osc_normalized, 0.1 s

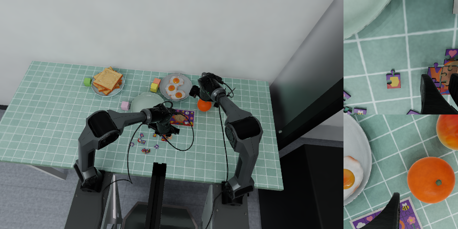R 404 -168 101, 23 -10 -97, -40 -92 0, 99. L 235 18 23, 0 0 -100, -12 -99 0, 24. Camera -153 -37 979, 46 3 -89, 9 -100 2

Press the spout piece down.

[0.000, 0.000, 0.000, 0.000, 0.000, 0.000, -1.00, 0.000, 0.000, 0.000, 0.000, 0.000, 0.000, 0.51]
